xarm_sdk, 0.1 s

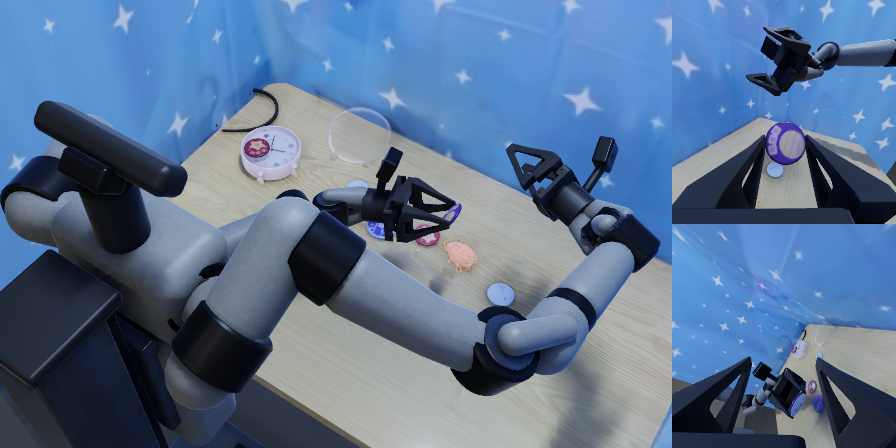R 526 -264 280, 37 93 -2, 49 -22 -85, 78. L 443 -189 183, 30 -94 14, -95 -28 17, 49. Camera -330 -496 1177, 52 35 -78, 56 -83 0
right.set_servo_cartesian([526.0, -264.5, 280.2, -91.6, -32.1, -21.0])
right.set_gripper_position(740)
left.set_servo_cartesian([442.7, -189.1, 183.2, 49.3, -77.3, 57.7])
left.set_gripper_position(461)

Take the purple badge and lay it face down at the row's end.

right.set_servo_cartesian([526.8, -249.6, 284.8, -89.2, -25.7, -21.6])
right.set_gripper_position(743)
left.set_servo_cartesian([468.9, -191.1, 218.2, 28.9, -71.8, 76.5])
left.set_gripper_position(51)
